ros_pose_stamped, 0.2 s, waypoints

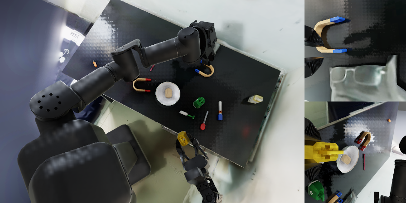R 340 -56 121, 15 87 -48, 94 2 34, 40. L 678 205 51, 32 -35 -88, 89 44 14, 20. Camera 228 19 808, 11 19 -98, 87 -49 0
right_pose: {position: {x: 0.3397, y: -0.0562, z: 0.1208}, orientation: {x: -0.537, y: -0.672, z: -0.447, w: 0.247}}
right_gripper: {position: 0.0398}
left_pose: {position: {x: 0.6778, y: 0.2052, z: 0.0506}, orientation: {x: 0.524, y: 0.816, z: -0.065, w: 0.235}}
left_gripper: {position: 0.0199}

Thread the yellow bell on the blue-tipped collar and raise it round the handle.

right_pose: {position: {x: 0.3395, y: -0.0563, z: 0.1207}, orientation: {x: -0.539, y: -0.670, z: -0.447, w: 0.247}}
right_gripper: {position: 0.0000}
left_pose: {position: {x: 0.6808, y: 0.2010, z: 0.0378}, orientation: {x: 0.526, y: 0.815, z: -0.065, w: 0.235}}
